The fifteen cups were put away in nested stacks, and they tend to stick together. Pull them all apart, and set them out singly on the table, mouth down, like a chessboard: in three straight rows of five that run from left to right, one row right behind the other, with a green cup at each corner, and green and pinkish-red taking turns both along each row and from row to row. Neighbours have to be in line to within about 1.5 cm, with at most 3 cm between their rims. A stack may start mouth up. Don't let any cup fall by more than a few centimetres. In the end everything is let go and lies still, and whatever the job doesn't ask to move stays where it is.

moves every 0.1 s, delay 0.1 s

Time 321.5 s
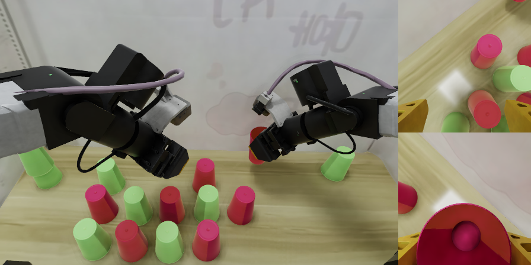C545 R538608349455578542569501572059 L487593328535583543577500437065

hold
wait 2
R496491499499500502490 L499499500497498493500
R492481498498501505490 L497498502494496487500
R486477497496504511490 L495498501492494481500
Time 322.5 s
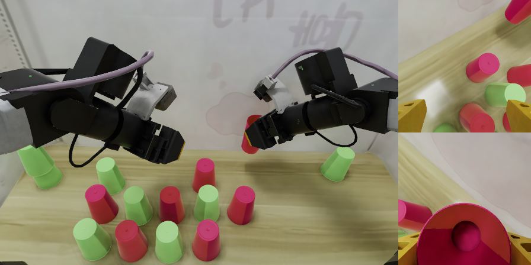C545 R530596351442567546573518566059 L484590333552574543581473447072

R477501482484505524490 L498502491487496476500
R479506481483505523490 L498502490486496476505
R480507480482505523490 L498501490486496476500
R480506481482505523490 L498500490487496475506
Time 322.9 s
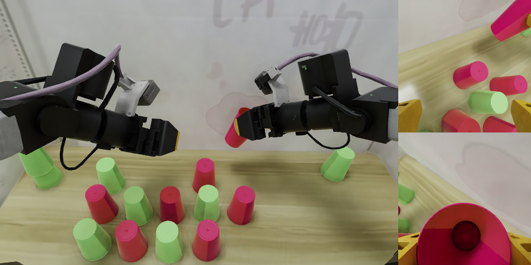C545 R524593349431555546570538561059 L483589334564565541576454455077

R481507482482504523490 L498500490487496475500
R482508482482504522490 L498501490486496475505
R483509482481504522490 L498501490485496475500
R483511483481504521490 L498502489485496476505
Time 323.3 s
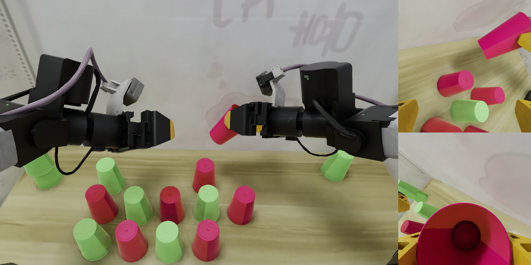C545 R518589347420539547560559554059 L482588335575551542565433464084

R483512484480505521490 L497501489485496476500
R483516485480505520490 L497501490485496476500
R484521488479505518490 L496502490484496476500
R485524490478506517490 L495504490483496476500
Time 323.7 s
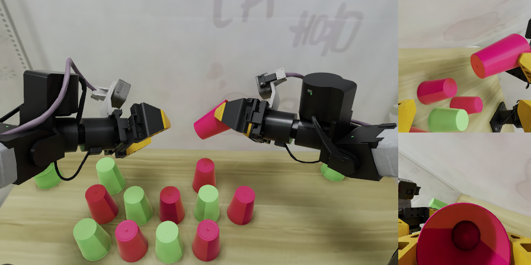C545 R511583344413519546542577547059 L482586336582534545549417473087

R486522493479507517490 L495504490482496476500
R486521493480508517490 L494505490482496476500
R486521495480508517490 L494506491481496476500
R487522496480508516490 L494510493479496477500
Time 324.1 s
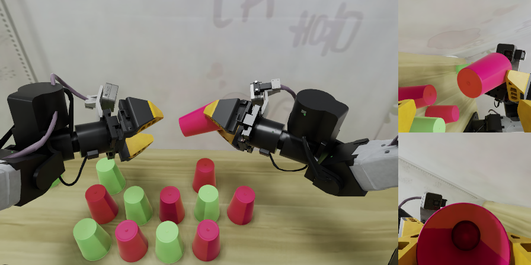C545 R504580341412502548523590537059 L481582336586515549528406478087

R489523498481508514490 L494514495478497480500
R492524499483507510490 L494516495479497484500
R494523500486506507490 L494514497482498488500
R495522500488506505490 L495511499486498491500
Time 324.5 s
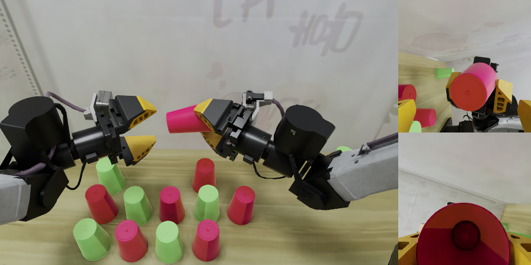C545 R499580340415493552508596526059 L480582336587504550510401491087

R495520499490505504490 L495510501489498493500
R495518499491504504490 L495510501491498494500
R494516500492504504490 L495511501491498495500
R493515500492504504490 L495511502491497495500
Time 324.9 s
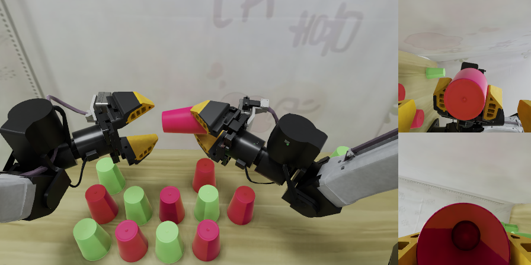C545 R498580339418490556502598521059 L480581338587500550503400495087

R495514501494503502490 L494511500493498497500
R497512502495502500490 L495512499494498499500
R498511502497502499490 L495513498495498500500
R498510501497501499490 L495512498496498500500
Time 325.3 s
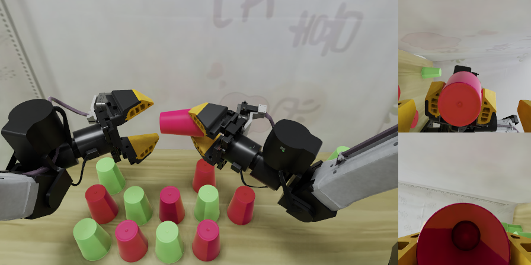C545 R497581339419489558500598518059 L480581338586499551500400498087

R498511501497500499490 L495512498496498500500
R497511501 L495512498496499501500
R498509500 L496509499497499501500
R498505500 L497506499
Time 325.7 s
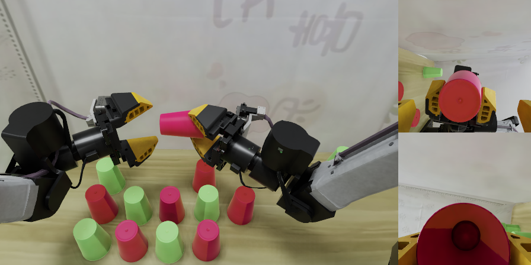C545 R497584339419491558500599515059 L479583338586501552500400501087

L499504499
L499502499
hold
hold
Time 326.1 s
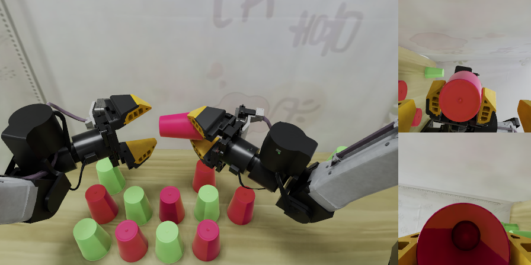C545 R496584339419492558500599515059 L479584338585501552500400502087

hold
hold
L508502501
L514504503
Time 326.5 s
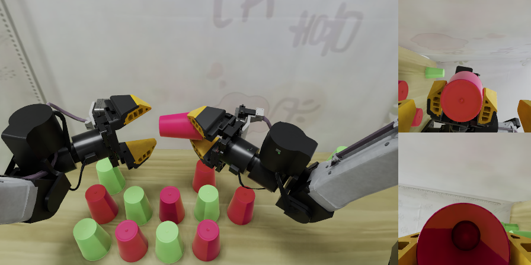C545 R496584339419492558500599515059 L479584338585501552500400502087

L517505504
L517502503
L515498503
L514496503
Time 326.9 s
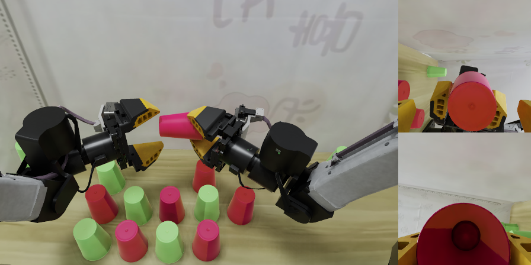C545 R496584339419492558500599515059 L483587338586503552501400504087

L513495504
L511494504
L512492504503500499500
L513491504503500499500
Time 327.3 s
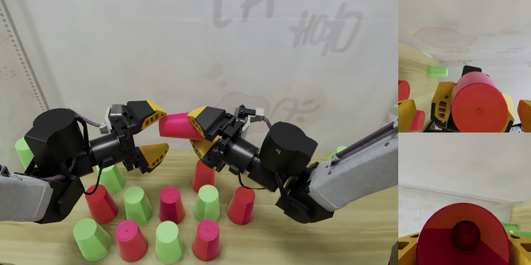C545 R496584339419492558500599515059 L485588338585504552501400505087

L511490503503500499500
L508489504504500499474
L506489504504500499474
L506489504504501499488
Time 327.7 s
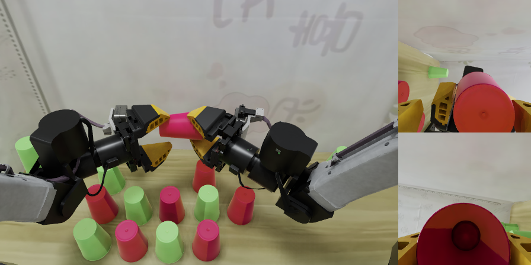C545 R496585339419492558501599515059 L487588339585503553501400504062

R501497499 L507491503
R501497499 L507491502
R501497499 L506491502
R501497499 L503492502502500499475
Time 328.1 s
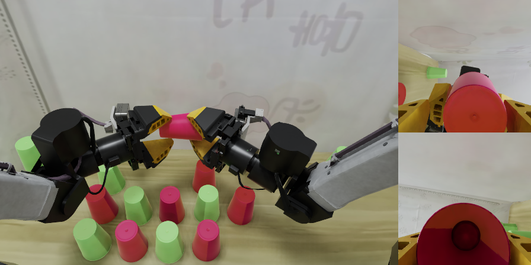C545 R496585339419492558501599515059 L488587339585503552501400503062

R501498499 L501495502501500499475
R501497499 L500498501500500499488
R500497499 L500499500500500499491
R500497499 L500499500500500499491
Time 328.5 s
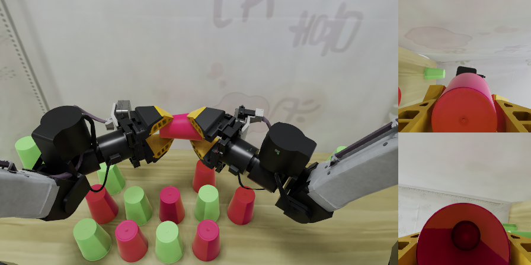C545 R496585340419492559501599515059 L488586339585502552501400501046

R500497499 L500499500499500500492
R500498499
R500498499
R501498499
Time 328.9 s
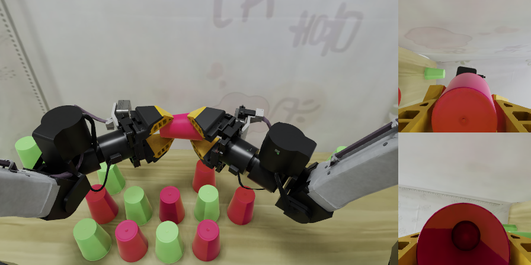C545 R496585340420492559501599515059 L488586339585502552501400502046

R501498499
R500498499
R500498499
hold
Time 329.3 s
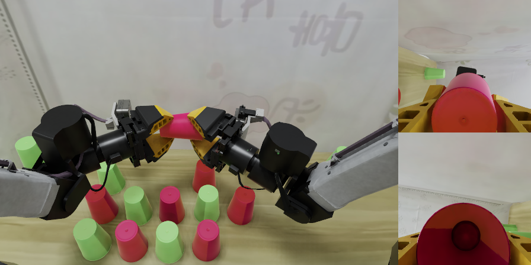C545 R496585340420492559501599515059 L488585339585502552501400502046

hold
hold
R500499500501500500524
R500499500501500500524
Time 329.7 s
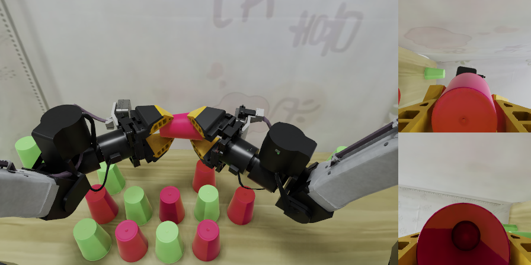C545 R496584340420491559500599515067 L488585339585502552501400502046

R500502500500500499514
R499507500
R499508501
R499507501
R499507501
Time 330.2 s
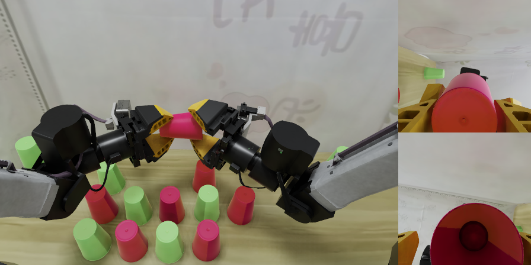C545 R497583339420490559499599516082 L488585339585502552501400503046

R500506501
R506505501 L494500499
R512505501 L488500499
R522506501 L480508498
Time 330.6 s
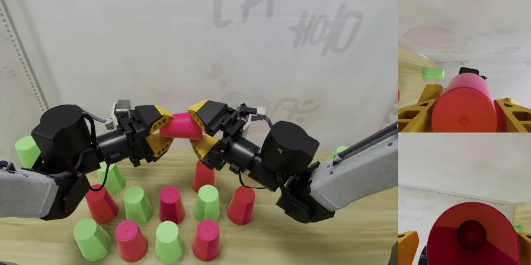C545 R497583339419491558500599515082 L487585340585501553500400502046

R532505503 L474518496
R540504504499501495500 L479526493497500506490
R544505504499500491500 L487533492492500513490
R535502501500499492500 L493523491495500512490
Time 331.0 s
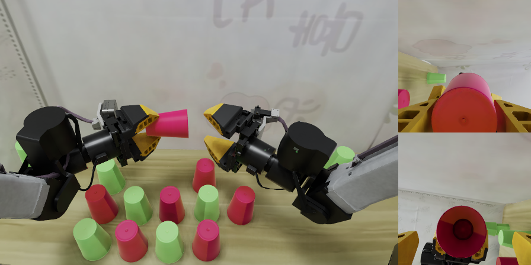C545 R508587341420499560507599511082 L481591340583509555505401509046

R533503500501498489500 L493507494502499515490
R535510499499497484500 L493506499501497519490
R529506499501498488500 L494499503505497515490
R528500498503497488500 L494492508509497516490
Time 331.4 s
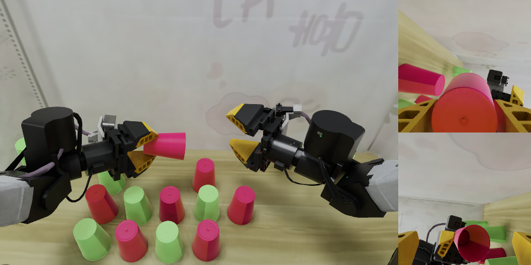C545 R520588342421511560519598507082 L478595337580526555520403516046

R531509499500497483500 L495500506504496520490
R537507502501498480500 L496503504502496523490
R535496504504497481500 L495499507504495524490
R532490507506496482500 L493499509503494525490
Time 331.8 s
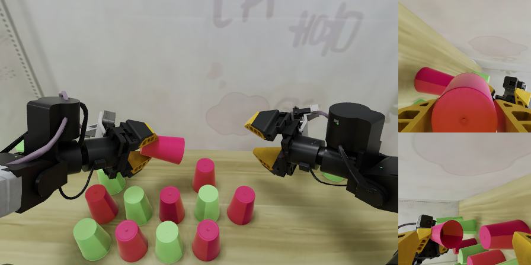C545 R532596341426536556541591496082 L478597336571545554540411523046

R531489508507495481500 L492502509502494525490
R531492508507495480500 L491502510502493526490
R532493509507495480500 L491504510500493526490
R532494510507495479500 L490506510499493526490
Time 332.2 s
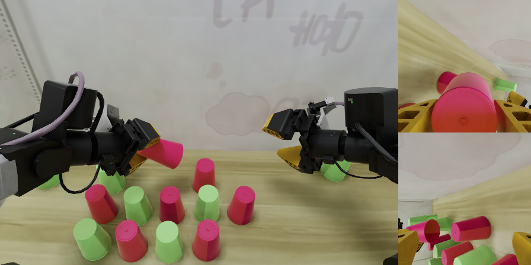C545 R544598342434554553560580493082 L477598335555564555560425528046

R533495510506495478500 L490509510498492526490
R534496511505495478500 L489509509498492526490
R536500512504496477500 L489509509497492526490
R538503513504496476500 L489508509497492526490
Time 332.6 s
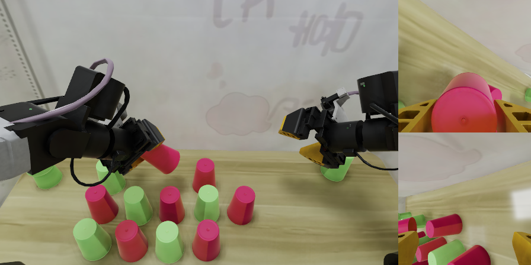C545 R554599342444568548575566494082 L476600335534579552575445535046

R539504514503497474500 L489508509497492526490
R542505514503497474500 L489508508498491526490
R544506514502498473500 L489508508498490525490
R547507513501498473500 L489508508498490525490
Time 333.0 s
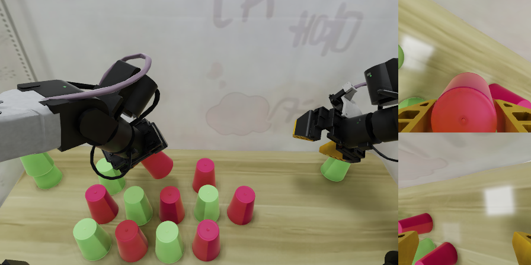C545 R565601344460580545588547495082 L474603335509588547586469541046

R548507513500498473500 L489508508497490525490
R550509513500498472500 L488510508498490525490
R549510512499498473500 L489511507499491523490
R539507509499499479500 L491509507500492517490
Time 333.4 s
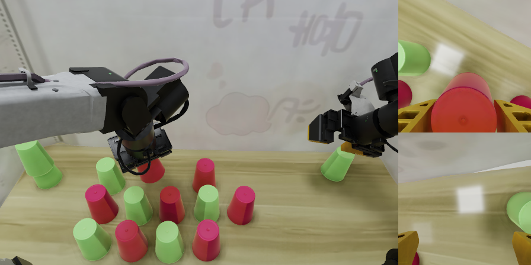C545 R580605347481589542597522495082 L471606335481590540588497548046

R531507507500499483500 L491513506502494510490
R525506506500499486500 L491517506503496505490
R523507505500500488500 L491522502501497504490
R521508505499500490500 L486528496498498506490
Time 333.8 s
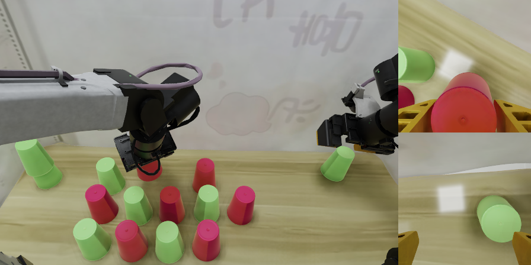C545 R585607348491591541599512497082 L471609337478588543587497550046

R519507504499501491500 L487526496498498505490
R516508503499501492500 L487524496497498505490
R515507503499501493500 L487522496497498505490
R515508502499501493500 L487522497497498505490
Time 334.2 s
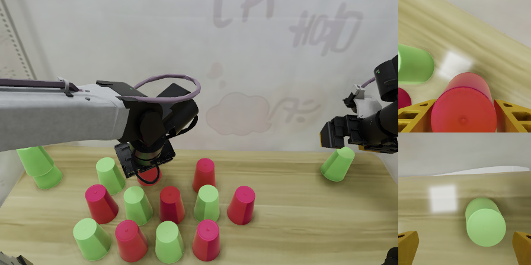C545 R588608348495591541600507497082 L471612337478587544587496550046

R514509502498501493500 L486523496497498505490
R514509501498501493500 L486523496497498506490
R512509500498501495500 L486520496496498506490
R511507500499501496500 L487517497497498506490
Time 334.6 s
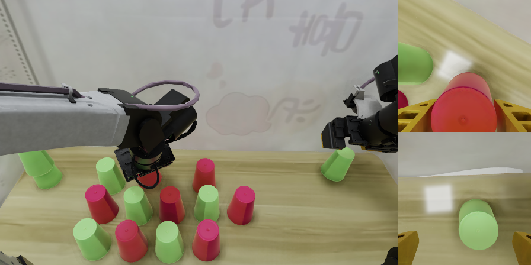C545 R589609349498591541600504498082 L471615337478587543586497550046

R509507500499501496500 L487515498497498505490
R508507499498501496500 L487514498497498505490
R508507498498501497500 L487514497497498505490
R508507498498501497500 L488514497497499505490
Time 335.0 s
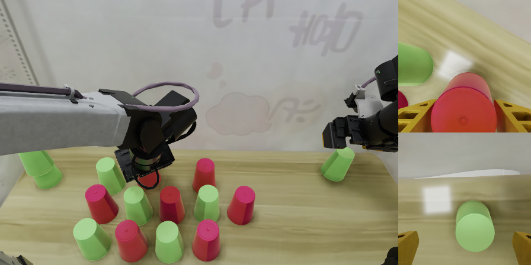C545 R590609349499591541600503498082 L470616337477587543586497551046

R506507498499501498500 L490511498497499505490
R504506498 L494506499499499503490
R502504499 L497502500
R501501500
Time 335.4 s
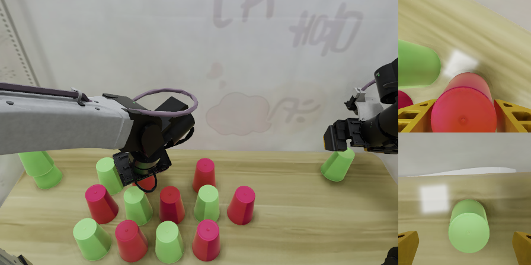C545 R592611349501592540600501497082 L467618336474587541586502552046

hold
hold
hold
R501512500 L500500500500500500514
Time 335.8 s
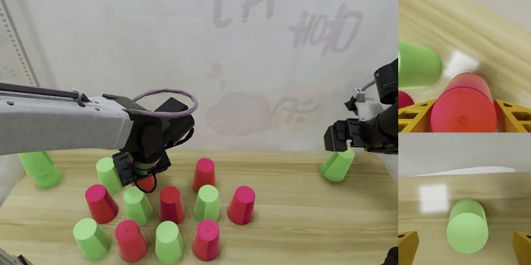C545 R592611349501591541600501497082 L467618336473587541586502552047

R501524500 L500500500500500500514
R501532497 L503495503501500499510
R499533495 L506490507502500498500
R499520496 L507480508503500497500
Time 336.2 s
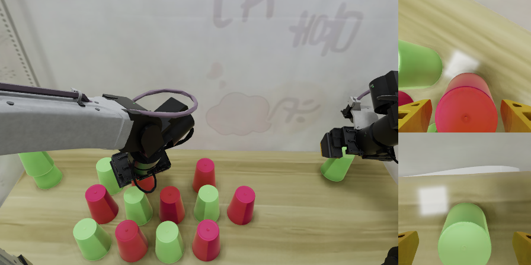C545 R592619349501591541600500496082 L467618336473587541586502552059

R499509497 L508471508503500497500
L508462509503500497500
L508457508504500496500
L503450508505501495500
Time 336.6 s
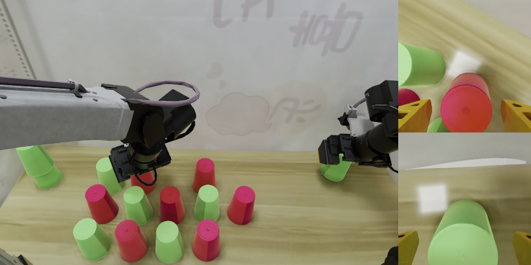C545 R592622348501592540600500496082 L468612337472588539585505552059

L498445507505502495500
L498451507504503495500
R499500501500500500479 L488462507503504495500
R499500501500500500479 L476473504501505495500
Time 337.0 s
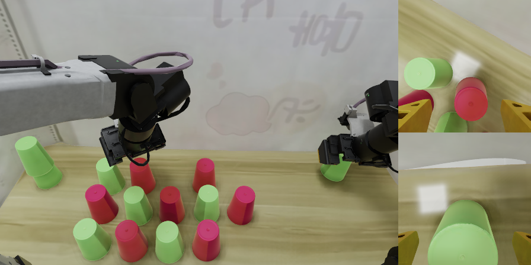C545 R592622348501592540600500496070 L464601338473587541585503552059

R499500500500500500491 L469477502500506496500
R499499501500500500476 L467481498499508497505
R499499501500500500476 L466488496497509498505
R499499501500500500489 L468491496497510498500
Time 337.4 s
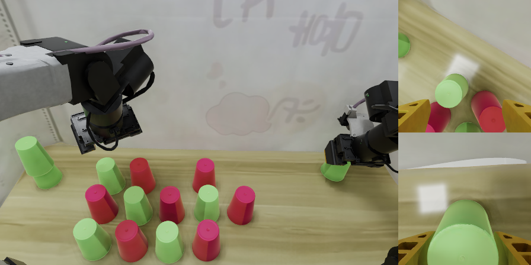C545 R592622348501592540600500496047 L450595339474588541585501552063

R499499501500500500491 L468491497498511497507
R499499501500500500491 L468491497498511497507
R500499501500500500491 L470491497497512497500
R500491504501500500490 L471491498498512497507
